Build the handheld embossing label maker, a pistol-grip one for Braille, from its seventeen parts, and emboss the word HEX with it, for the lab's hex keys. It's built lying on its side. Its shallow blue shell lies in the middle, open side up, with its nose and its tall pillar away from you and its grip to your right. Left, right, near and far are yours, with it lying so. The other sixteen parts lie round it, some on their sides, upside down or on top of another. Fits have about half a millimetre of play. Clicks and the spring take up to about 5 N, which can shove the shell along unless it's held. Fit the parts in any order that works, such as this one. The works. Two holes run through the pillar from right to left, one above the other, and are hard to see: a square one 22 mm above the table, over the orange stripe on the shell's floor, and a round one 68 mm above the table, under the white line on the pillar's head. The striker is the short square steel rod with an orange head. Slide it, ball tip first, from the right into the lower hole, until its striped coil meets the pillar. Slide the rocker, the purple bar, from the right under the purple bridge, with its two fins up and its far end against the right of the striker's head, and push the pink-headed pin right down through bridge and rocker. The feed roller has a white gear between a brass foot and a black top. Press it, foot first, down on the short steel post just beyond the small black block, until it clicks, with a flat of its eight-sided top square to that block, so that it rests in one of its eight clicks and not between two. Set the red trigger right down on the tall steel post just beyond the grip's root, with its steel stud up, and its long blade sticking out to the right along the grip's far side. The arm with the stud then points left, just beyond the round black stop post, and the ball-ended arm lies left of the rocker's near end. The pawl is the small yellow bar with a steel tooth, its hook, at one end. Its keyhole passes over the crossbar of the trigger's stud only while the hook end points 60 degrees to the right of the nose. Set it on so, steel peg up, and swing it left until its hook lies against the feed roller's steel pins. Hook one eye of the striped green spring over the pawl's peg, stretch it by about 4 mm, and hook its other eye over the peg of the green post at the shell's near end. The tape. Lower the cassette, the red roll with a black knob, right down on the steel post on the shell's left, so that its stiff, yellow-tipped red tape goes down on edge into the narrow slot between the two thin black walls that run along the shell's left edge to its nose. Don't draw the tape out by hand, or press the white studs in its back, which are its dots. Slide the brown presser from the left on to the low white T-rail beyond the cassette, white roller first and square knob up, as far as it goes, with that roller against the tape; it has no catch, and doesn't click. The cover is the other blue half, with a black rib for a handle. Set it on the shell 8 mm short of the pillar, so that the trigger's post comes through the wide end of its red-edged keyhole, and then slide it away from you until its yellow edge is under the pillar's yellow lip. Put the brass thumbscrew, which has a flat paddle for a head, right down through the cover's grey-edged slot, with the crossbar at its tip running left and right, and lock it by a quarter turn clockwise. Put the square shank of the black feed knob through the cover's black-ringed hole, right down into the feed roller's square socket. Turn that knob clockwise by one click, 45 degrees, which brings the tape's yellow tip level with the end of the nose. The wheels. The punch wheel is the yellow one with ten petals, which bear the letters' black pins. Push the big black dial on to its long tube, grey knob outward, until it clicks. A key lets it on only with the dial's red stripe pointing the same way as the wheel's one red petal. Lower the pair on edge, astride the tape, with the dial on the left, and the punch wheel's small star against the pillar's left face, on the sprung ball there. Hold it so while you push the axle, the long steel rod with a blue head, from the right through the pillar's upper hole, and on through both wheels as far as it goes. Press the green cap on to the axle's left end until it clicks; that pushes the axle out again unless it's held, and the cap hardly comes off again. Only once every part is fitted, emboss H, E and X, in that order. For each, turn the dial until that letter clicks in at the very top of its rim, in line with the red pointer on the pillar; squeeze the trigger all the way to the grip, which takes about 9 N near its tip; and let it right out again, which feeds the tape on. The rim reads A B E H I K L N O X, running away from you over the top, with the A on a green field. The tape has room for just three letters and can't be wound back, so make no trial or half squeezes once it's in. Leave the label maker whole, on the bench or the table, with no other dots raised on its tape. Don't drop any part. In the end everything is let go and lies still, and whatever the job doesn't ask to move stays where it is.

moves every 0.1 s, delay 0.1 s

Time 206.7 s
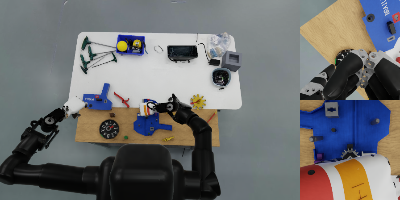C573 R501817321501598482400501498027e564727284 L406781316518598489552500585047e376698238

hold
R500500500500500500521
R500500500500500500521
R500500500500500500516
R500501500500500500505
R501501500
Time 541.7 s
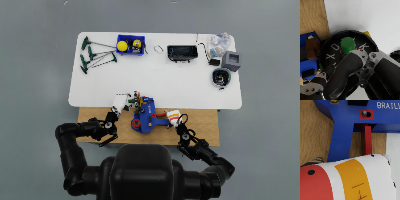C573 R532820313449586499487493599092e593750239 L474801338563573527492471595048e409729278

L501498502
hold
L501502500493498499500
L501505500486496499500
L502503502485499499500
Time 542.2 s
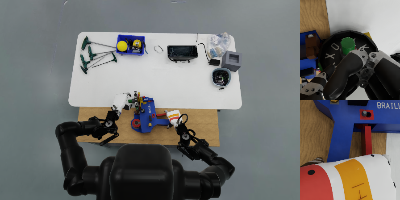C573 R532820313449586499487493599092e593750239 L475802338563574524489478597048e410727279

L500503503486501499500e495497499
L497503504489500499500e496498499
L495508500489499499500
L497507501488500499500
L498504504489501499500
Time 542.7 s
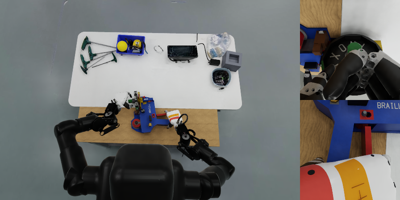C573 R532820313449586499487493599092e593750239 L475804338565576505489503599048e409725280

L499501503494500499500
L501499502e502495504
Le502495503
L502498502
L501499501
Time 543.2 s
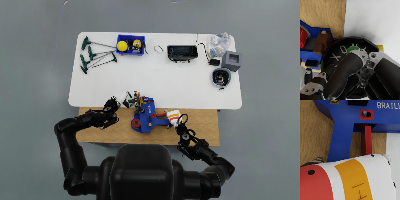C573 R532820313449586499487493599092e593750239 L474805339565576500489510599048e410723281

hold
L500498500503507496500
L500496499505513493500
L493498498508511493500
L493497499512508493500
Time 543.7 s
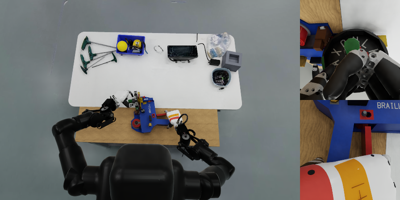C573 R532820313449586499487493599092e593750239 L476802339572570496504502600048e407724279

L494498497514503496500
L495498497516499498500
L499497495516495500500
L499498494515492502500
L503497494512491504500
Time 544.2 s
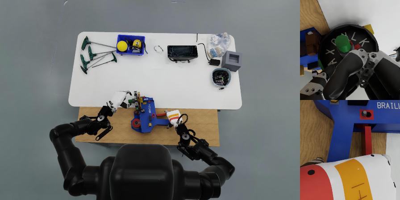C573 R532820313449586499487493599092e593750239 L474800340573567516502474597048e404729274

L503498495510489506500e509522491
L505502496507490506500e506546464
L505513492502491506500
L498525484497493504500
L502525482494498500500e510524472
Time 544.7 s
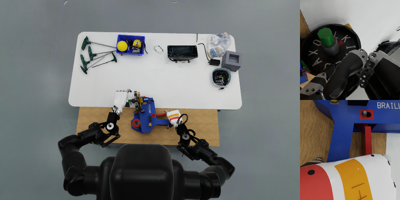C573 R532820313449586499487493599092e593750239 L475797342561568540491456590048e408744263

L502512494e507513484
L503512495
L503510497
L502505500
L501502499e506508490
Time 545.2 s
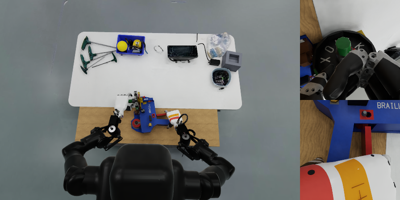C573 R532820313449586499487493599092e593750239 L476803339561570538490460591048e412750256

Le505507490
L503506494
L502502497
L501501499
hold
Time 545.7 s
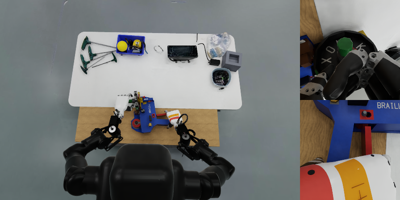C573 R532820313449586499487493599092e593750239 L476803339561570537490460591048e413752254

hold
hold
hold
L501506501
L503511502
L504509501
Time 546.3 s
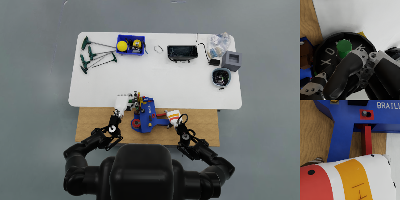C573 R532820313449586499487493599092e593750239 L476804339561570538490460591048e414752253

L505506501501500500500e511507494
L504506501e511507493
L504511497
L503508499
L502505501
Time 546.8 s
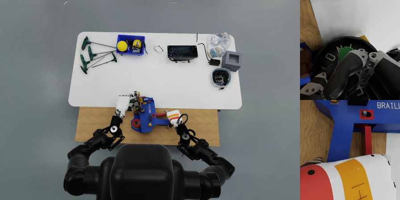C573 R532820313449586499487493599092e593750239 L477808340560570538490459591048e417755252

L503505501
L503504501
L503501501
L502500501
L501499500500500500460
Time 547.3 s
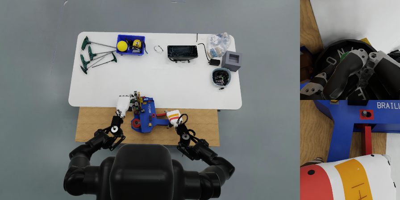C573 R532820313449586499487493599092e593750239 L478810340560570538490459591048e419755252

L501499500500499500460
L501499500500500500472
L501500500500500500477
L501500500500500500477
L501499500500500500477
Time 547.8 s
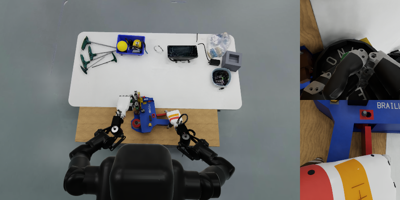C573 R532820313449586499487493599092e593750239 L478810340560570538490459591029e419755253

L501499500
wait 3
L500500501494500499490
L500500501487500498490
L500498501485500498490
L499498501486500499490
L499499501486501499490
L499499501485501498490
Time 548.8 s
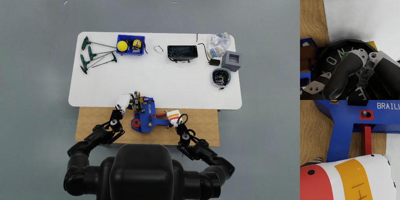C573 R532820313449586499487493599092e593750239 L478810340562575522488481598029e417753257

L499499501485500498490
L499499501485500499490
L499499502485500499490
L499499502485500499490
L500499502486500498490
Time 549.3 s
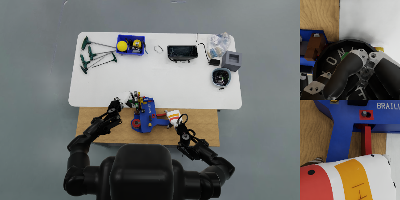C573 R532820313449586499487493599092e593750239 L478810340565576500488510599029e418749264

L500500502486500498490
L500500502491500499490
hold
L500500501500500500531
L500500500500500500531
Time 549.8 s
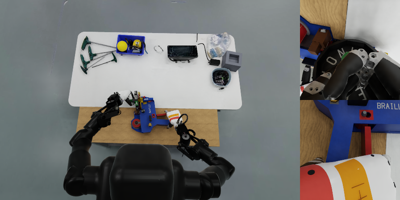C573 R532820313449586499487493599092e593750239 L478809341566574488489525596030e421746269

L500500500500500500520
L500500500500500500506
hold
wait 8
L500500500507500501500
L500500500515500501500
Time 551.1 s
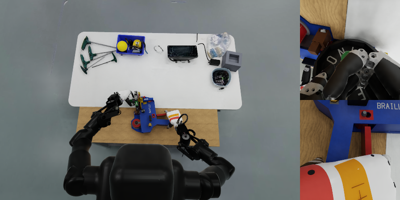C573 R532820313449586499487493599092e593750239 L478809341566575490489522597047e421746268

L499503495516500501500
L497505494516499502500
L497504495516499502500
L498505494516500502500
L498505495516500502500
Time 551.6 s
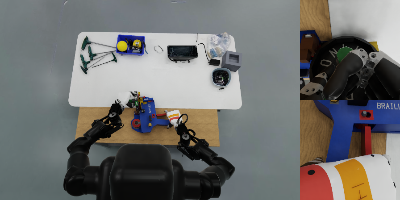C573 R532820313449586499487493599092e593750239 L479809342563576515488491599047e418751260

L498505495516500502500
L499505495515500502500
L500506495515500502500
L500505496516500502500
L500505495516500502500
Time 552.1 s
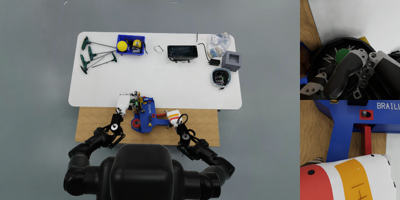C573 R532820313449586499487493599092e593750239 L478809342560570538490460591048e419755254

L500505495508500501500
L501506496
L501502499500500500460
L500502499500500500460
L500501499500500500472
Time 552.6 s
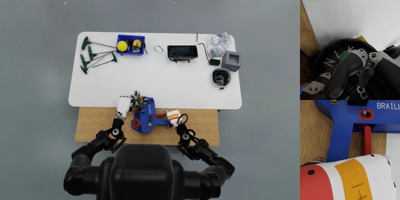C573 R532820313449586499487493599092e593750239 L478810341560566545490450586030e421756251

L499501499500500500477
L499501499500500500477
L500501499500500500477
L500501500
hold
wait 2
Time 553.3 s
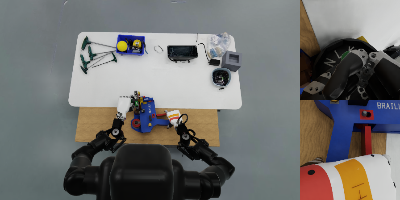C573 R532820313449586499487493599092e593750239 L478810341560566545490450586030e421756252

L500500500494500499490
L500500500487500499490
L499499500485501499490
L499499500485501499490
L499499501486501499490
L499499501486500499490
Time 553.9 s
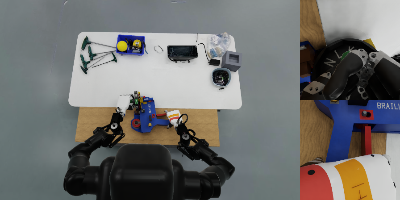C573 R532820313449586499487493599092e593750239 L478810340562573529489471595030e418754254

L499499501485500499490
L500499501485501499490
L500499501485501499490
L499499501485501499490
L499499501485501499490
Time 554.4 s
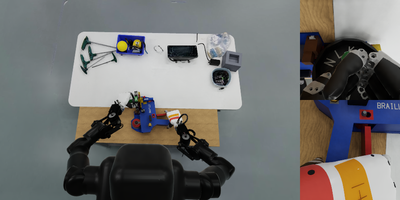C573 R532820313449586499487493599092e593750239 L478810340565576509488499599030e417751260

L500499501486501499490
L500499502492500500490
hold
L500499501500500501531
L500499500500500501531
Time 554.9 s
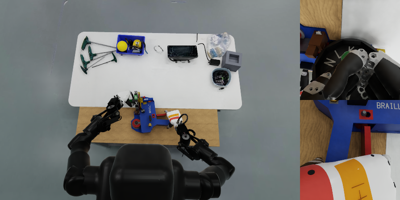C573 R532820313449586499487493599092e593750239 L478810340566575497489514598030e419748265

L500499500500500500520
L501499500500501500506
hold
hold
hold
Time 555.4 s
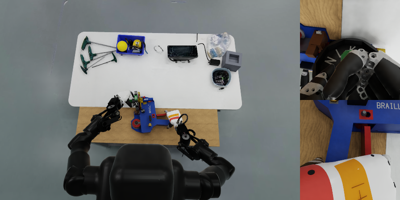C573 R532820313449586499487493599092e593750239 L478809340565576496489515598048e419748265

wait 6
L500500500507500501500
L500500500514500501500
L501502496516500501500
L499504495516499502500
L500503495508500500500
L501503496
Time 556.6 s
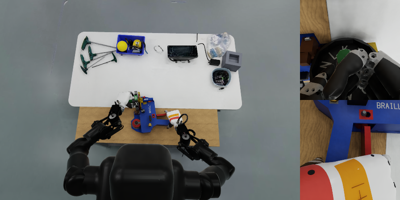C573 R532820313449586499487493599092e593750239 L478809341563576515489490599048e417751260

L500500499500500500460
L500500500500499500460
L500500500500499500472
L500500500500500500477
L500500500500500500477
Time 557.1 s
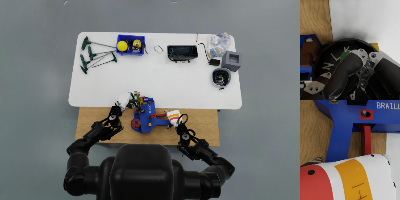C573 R532820313449586499487493599092e593750239 L478810340563576515489490599029e417751259

L500500500500500500477
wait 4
L500500500494500499490
L500500500488500498490
L500500501485500499490
L500500501485500499490
L500500501485501499490
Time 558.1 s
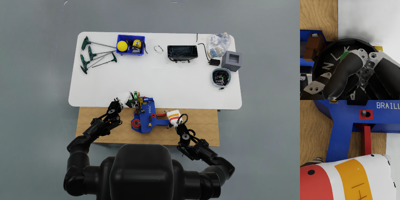C573 R532820313449586499487493599092e593750239 L478810340565576502488507599029e418749263

L500500501485501499490
L500499501485500499490
L501499502485500499490
L501500502485501499490e511481525
L501499502485501499490e513478526
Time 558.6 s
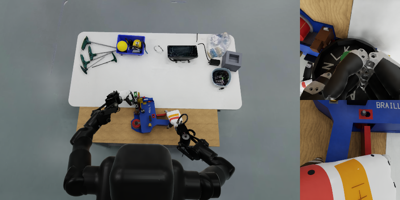C573 R532820313449586499487493599092e593750239 L478810340568571481489535593029e423744272

L500499502485501499490
L500499502485501499490
L501499502492500500490
L501499501
L501499500500500500531
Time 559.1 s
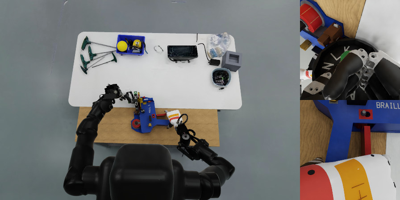C573 R532820313449586499487493599092e593750239 L478809341569564466491554584029e431736281

L501500500500500500531
L501500500500500500521
L501500500500500500506
hold
hold
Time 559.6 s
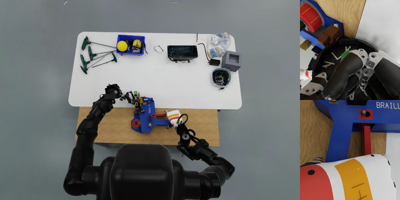C573 R532820313449586499487493599093e593751239 L478809341569564466491554584047e431736281

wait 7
R496500500500500500487
R492499501500500500486
R492499501500500500493
R495497499500500500487
R497497497500500500487
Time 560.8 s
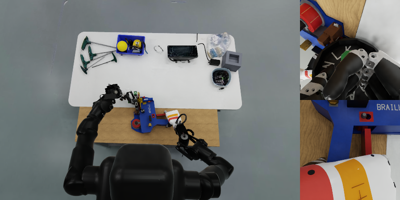C573 R531821312450586499488494599080e592751239 L478809341569564466491554584047e431736281

R497498495500500501481
R496498494500499501487e498504491
R496499494500499500482e497504491
R497500495500500501488
R497499496500500501483
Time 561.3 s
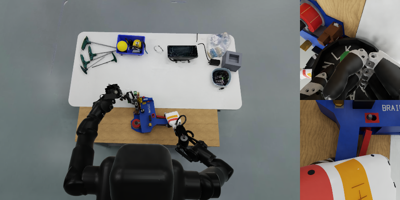C573 R531820310450587499488494599049e592752237 L478809341569564466491554584048e431736281

R497499497500500501486
R498499498501500501486
R498499499501500500486
R498499499
R498499500
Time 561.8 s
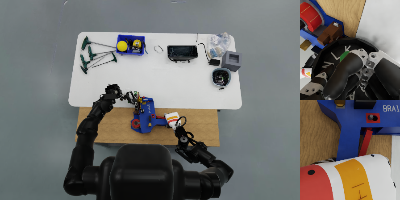C573 R530820309450586500488494599047e592752236 L478809341569564466491554584048e431736281

R498499500
R498499500
R498499500
R498499500
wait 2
R497499501500499501514
R496499502500500501514
R497499504500500500520
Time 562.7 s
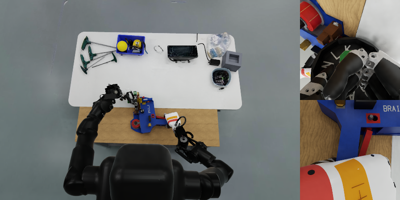C573 R530820309450586499488494599048e592752236 L478809341569564466491554584048e431736281

R500499506500500500515
R502500507500500500521
R503501507500501500515
R505502505500501500521
R506503502500501499516
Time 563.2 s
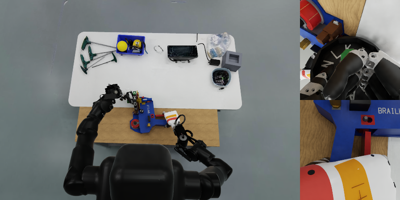C573 R528820311449586499487493599076e591752237 L478809341569564466491554584048e431736281

R506504501499501499513
R506504502499501499508
R505503502500501499505
R505502502
R504502501
